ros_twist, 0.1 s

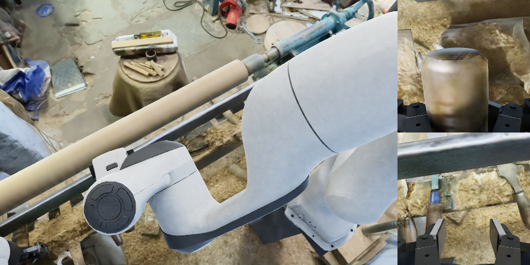R 267 127 194, 35 -5 -93, -15 -99 0, 42. L 277 440 95, 0 0 -100, 12 99 0, 0. Camera 30 78 865, 37 -23 -90, -54 -84 -1

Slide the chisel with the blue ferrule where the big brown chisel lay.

right_twist: {linear: {x: 0.028, y: 0.053, z: -0.115}, angular: {x: -0.01, y: -0.12, z: 0.00}}
right_gripper: {position: 0.042}
left_twist: {linear: {x: 0.000, y: 0.000, z: 0.000}, angular: {x: 0.00, y: 0.00, z: 0.00}}
left_gripper: {position: 0.000}
